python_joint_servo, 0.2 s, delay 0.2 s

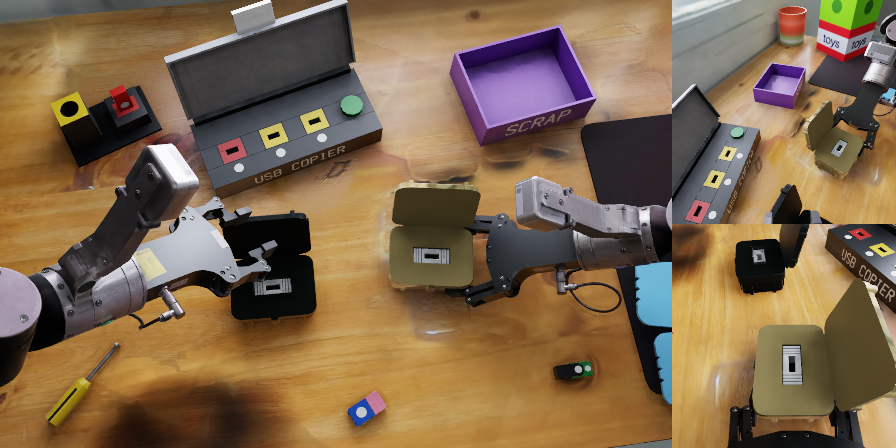R joints 31 58 -60 -85 35 -5 52, 376 -140 16, 9 84 -54, 99 -10 0, 62. L joints -6 59 25 -127 -46 38 -16, 376 86 138, 46 -69 -56, -83 -55 0, 37. Camera 125 14 812, 36 -2 -93, -5 -100 0
right.servo_j([0.543, 1.016, -1.040, -1.492, 0.616, -0.091, 0.901])
right.gripper.move(0.062)
left.servo_j([-0.098, 1.037, 0.432, -2.212, -0.808, 0.669, -0.274])
left.gripper.move(0.037)

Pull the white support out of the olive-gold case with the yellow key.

right.gripper.move(0.047)
left.servo_j([0.263, 1.319, 0.211, -2.265, -0.946, 0.392, -0.207])
left.gripper.move(0.036)
